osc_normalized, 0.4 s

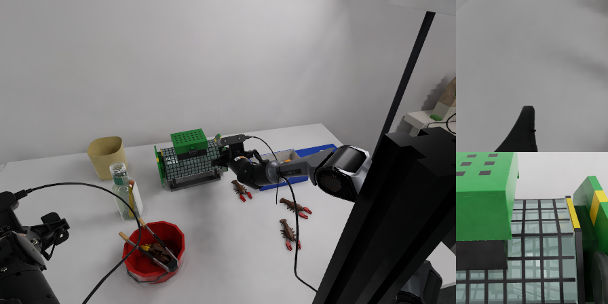R 544 -29 125, 95 13 -29, 13 -99 -1, 6. L 202 416 245, 68 40 -61, 51 -86 0, 75. Camera -143 116 650, 78 -18 -60, -22 -98 0

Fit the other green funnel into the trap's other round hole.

[-0.039, -0.036, -0.109, 0.031, -0.211, -0.006, 0.91, 0.000, 0.000, 0.000, 0.000, 0.000, 0.000, -0.51]
